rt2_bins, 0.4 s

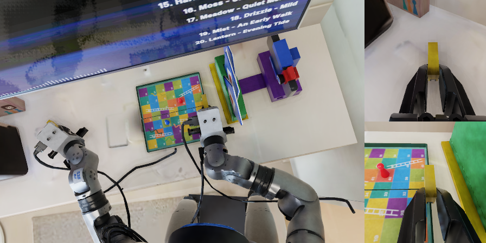R 340 31 23, 86 19 -48, 21 -98 0, 12. L 284 433 14, 53 69 -50, 79 -61 -1, 12. Camera 156 -6 850, 18 12 -98, 3 -99 -12

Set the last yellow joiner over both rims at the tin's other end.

0 129 129 131 130 126 128 174 128 128 130 128 128 128 255
